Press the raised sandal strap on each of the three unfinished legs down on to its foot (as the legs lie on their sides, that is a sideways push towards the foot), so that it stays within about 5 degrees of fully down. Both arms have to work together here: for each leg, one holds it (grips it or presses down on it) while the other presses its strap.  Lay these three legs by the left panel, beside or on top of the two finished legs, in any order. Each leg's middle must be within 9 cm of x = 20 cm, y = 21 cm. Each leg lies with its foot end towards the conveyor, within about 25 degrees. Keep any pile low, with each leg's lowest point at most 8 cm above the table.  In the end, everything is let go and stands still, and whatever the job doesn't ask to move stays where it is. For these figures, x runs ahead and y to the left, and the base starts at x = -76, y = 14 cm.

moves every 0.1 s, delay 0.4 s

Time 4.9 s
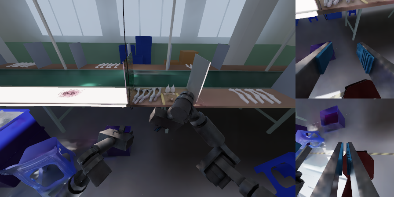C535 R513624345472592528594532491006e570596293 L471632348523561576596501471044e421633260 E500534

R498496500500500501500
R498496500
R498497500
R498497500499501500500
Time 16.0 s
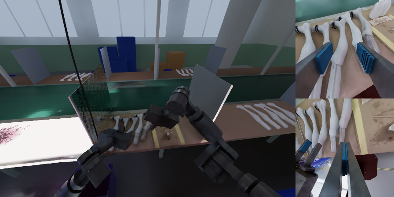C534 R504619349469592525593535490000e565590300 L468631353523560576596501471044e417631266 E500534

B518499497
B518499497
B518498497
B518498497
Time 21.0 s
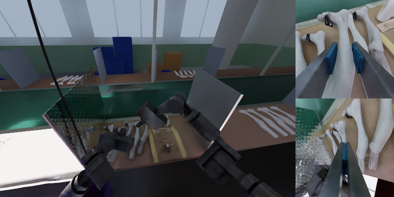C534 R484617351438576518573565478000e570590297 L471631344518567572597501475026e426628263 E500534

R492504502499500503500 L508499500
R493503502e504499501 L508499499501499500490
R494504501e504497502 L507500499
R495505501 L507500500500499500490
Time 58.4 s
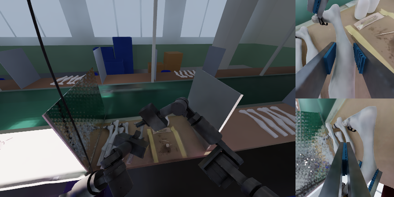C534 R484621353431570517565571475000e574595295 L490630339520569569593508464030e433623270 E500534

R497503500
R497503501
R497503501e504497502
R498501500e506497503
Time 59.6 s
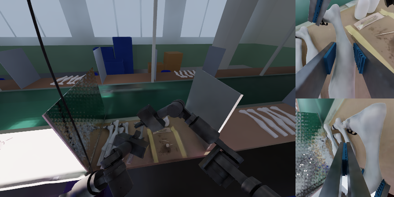C534 R482624355431570518565571474000e574594296 L490630339520569569593508464030e433623270 E500534

hold
hold
hold
R498504500
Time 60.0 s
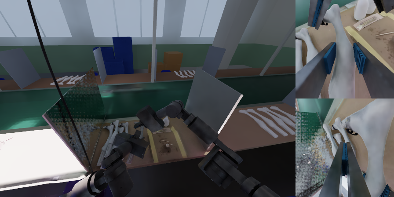C534 R481625355431570518565571474000e573594296 L490630339521569570593509464030e433623269 E500534

R496509500
R494511500
R494510501500501500500
R497507503
R500505506
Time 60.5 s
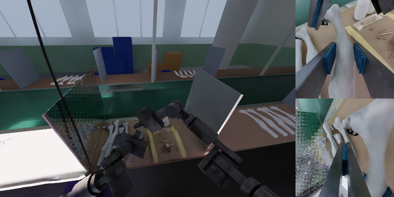C534 R480627355431570518565571475000e572594295 L490630339521569569593508464030e433623269 E500534

R502501508
R504497508e505493505
R504497507e507493505
R504497506
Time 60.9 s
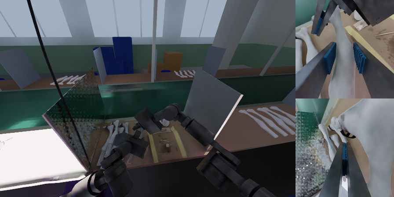C534 R479631356431570518565571474000e571594295 L490630339521569569593508464030e433623269 E500534

R504498507
R504498507
R503499504
hold
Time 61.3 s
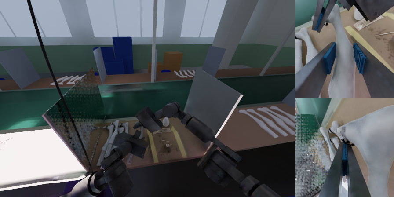C534 R479630358431570518565571474000e571592296 L490630339521569569593509464030e433623269 E500534

R497499495
R494498490
R496499493
R500491493
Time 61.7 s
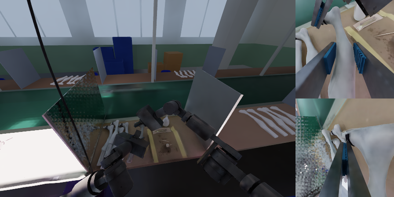C534 R480629360430569518565572474000e571590297 L490630339521569570593508464030e433623269 E500534

R502482491
R506474491
R510468492
R509470493
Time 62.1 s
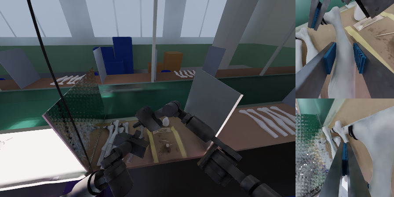C534 R479628358430569518565572474000e572591297 L490630339521569570593508464030e433623269 E500534

R508474494
R505486496
R501497499
hold
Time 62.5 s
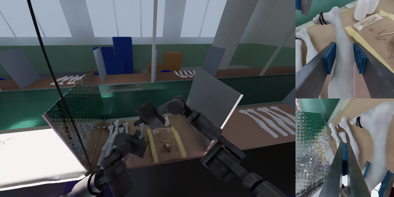C534 R482617354431570518565571474000e575590298 L490630339521569570593508464030e433623269 E500534

hold
hold
R505501499501500498514 L494500500501499500490
R510502497502499495509 L489501500502497500490
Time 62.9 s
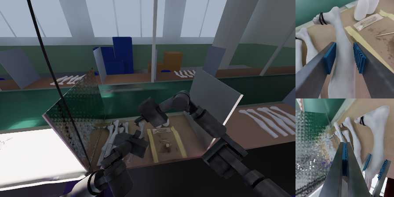C534 R483611352430569518565572475000e576588299 L490630339521569570593508464030e433623269 E500534

R511503497502498493508 L487501500502496499490
R512503496502498492506 L487501500503497499490
R511502496502498493511 L487501500503497499490
R511503496502498493509 L487501500503497499490
R511503496502499493511 L487501500503497499490
R511503496502499493509 L487501500503497499490
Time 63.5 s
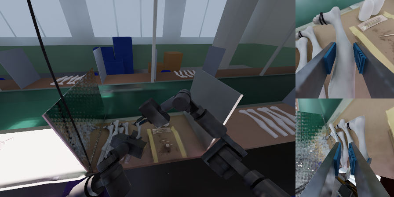C534 R487612352435574519570568477014e576588299 L486629339519567572594508468030e432625267 E500534

R512503496503498493511 L487501500503497499490
R512502496503498493509 L487501500503496499490
R512502496502499492511 L487501500502496499490
R512503496502499492509 L488501500502497498490
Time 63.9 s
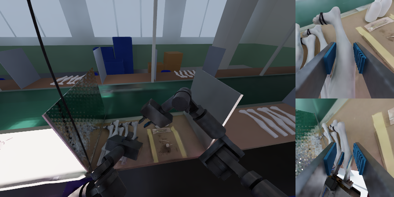C534 R493614350444581520578559480032e573588298 L480630339516563576596508473030e429628261 E500534

R511503496502498493511 L488501500503497498490
R511503497502498493508 L487501500503497499490e497506482
R511502497502498493510 L487501500503497499490e499505481
R511502496502498493509 L487501500503496499490
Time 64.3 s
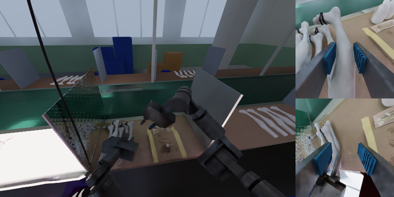C534 R498615348453586522585550484049e571588298 L475630339513559579597507478030e427631256 E500534

R511503496502499493510 L487501500503497499490
R510503496502499494508 L487501500503497499490
R505501498501499497500 L487502500503496499490e500503482
L488502500503496499490e501503478
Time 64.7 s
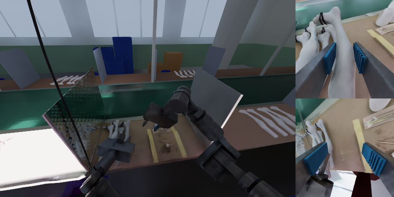C534 R503616346462590523590541488065e569588297 L470630339511555583598506483030e424633250 E500534

L491504500502497499490
L493506500
L495507499
L498508499e502501486
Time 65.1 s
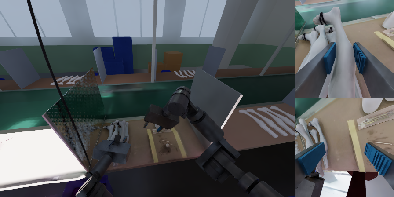C534 R506617345468591525593535490074e569588297 L464631339507551586599505488030e421634245 E500534

L499508500e504501485
L500508500
L500505500
hold
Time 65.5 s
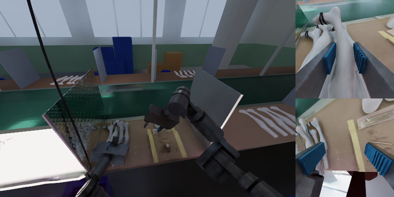C534 R506617345468591525593535490074e569588297 L461633339506550587599504490030e419635241 E500534

L500500500500500500514
L500501499500500500514
L500501499500500500508
hold
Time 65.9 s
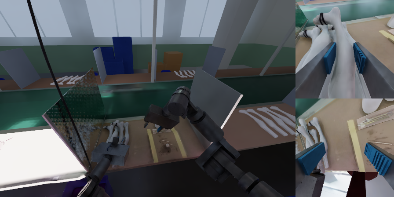C534 R506617345468591525593535490074e569588297 L462634340507549587599504490030e420635238 E500534

hold
hold
hold
hold
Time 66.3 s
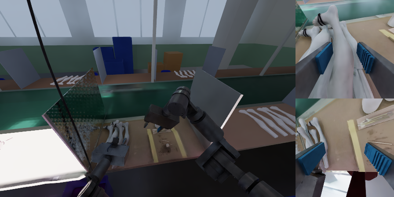C534 R506617345468591525593535490074e569588297 L461635339507549587599504490044e420635237 E500534

L500494500
L500488500
L500486501
L500488501e512498502
L501488499499500500505e514497502
L503487498499500499505
L504486498499500499500
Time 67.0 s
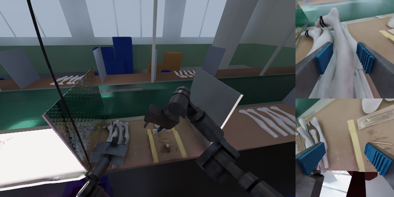C534 R506617345468591525593535490074e569588297 L461632339506550587599504491044e422635238 E500534

L502486497
L502489498499500500500
L503490497498500500516
L504489496497500499516e509495516
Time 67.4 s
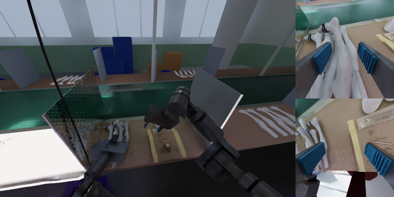C534 R506617345468591525593535490074e569588297 L462628339506550586599504490048e426634240 E500534

L504489496e511494515
L504489497498500500500
L504491496
L504492497498500499500
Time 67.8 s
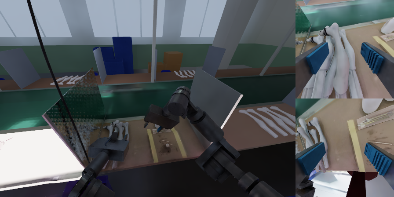C534 R506617345468591525593535490074e569588297 L463623337506553585600503491062e432632243 E500534

L503493497e505489499
L502491497498500500500
R500498500 L502491498
L502492498499500500510
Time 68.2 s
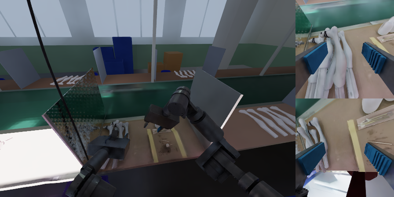C534 R506617345468591525593535490074e569588297 L464618336506555583600503491064e439629245 E500534

Re507493500 L502493498499500500510
Re508493501 L502493498
R501502500 L502494499499500499500
R500502500 L501495499
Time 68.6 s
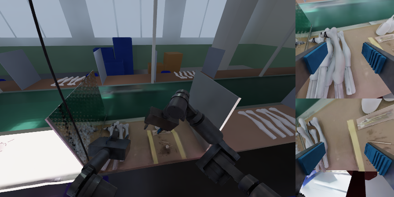C535 R506621345469592525593535489074e569591295 L465621335507557582599502490067e439630245 E500534

R500503500 L501494499
R500502500 L501494498499500500500
L502494498
L502494499
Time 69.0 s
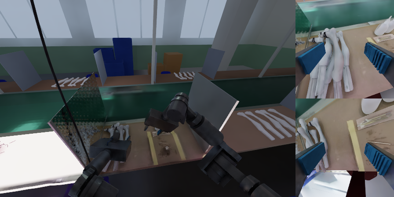C534 R508622345469592525593535489074e572591295 L467621334508558581599502489073e440629243 E500534

L501495499499500500500
L501495499
Re506493500 L502494498499500500500
Re506492500 L501494498
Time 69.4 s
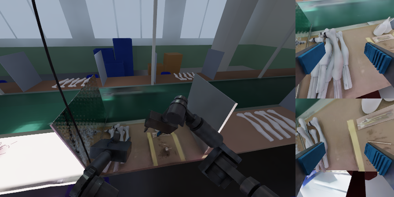C534 R505625344469592525593535488074e569592293 L465622334509559580599501488073e436628243 E500534

L501495499
L501497499
L500498500
L500498500
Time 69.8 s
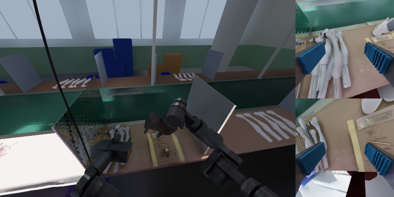C534 R505628344469592525593535488074e570593292 L465623333509560579599501488073e436628243 E500534

L500498500
hold
L500498500
L500498500
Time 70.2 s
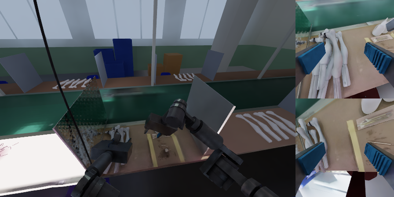C535 R504631344469592525593535489074e571596293 L465625332508560579599501490073e437630241 E500534

L500498500
hold
L500498500
hold
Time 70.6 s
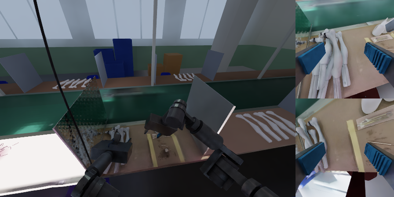C535 R504631344469592525593535489074e571596293 L465625332508560579599501490073e437630241 E500534

hold
R500498500 L500498500
hold
L500498500
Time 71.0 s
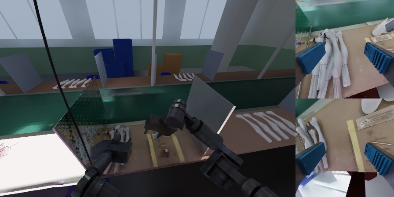C535 R504631344469592525593535489074e571596293 L465625332508560579599501490073e437630241 E500534

hold
R500498500
L500498500
L500498500
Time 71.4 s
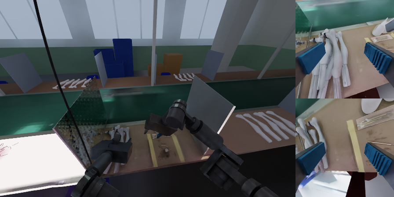C535 R504631344469592525593535489074e571596293 L465625332508560579599501490073e437630241 E500534

hold
R500498500
L500498500
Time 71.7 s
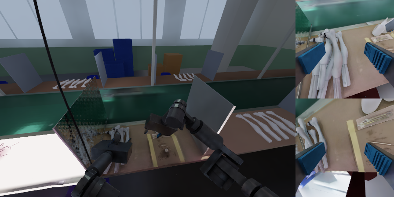C535 R504631344469592525593535489074e571596293 L465625332508560579599501490073e437630241 E500534

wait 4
R500498500
hold
R500498500 L500498500
R500498500
hold
R500498500
R500498500
L500498500
done
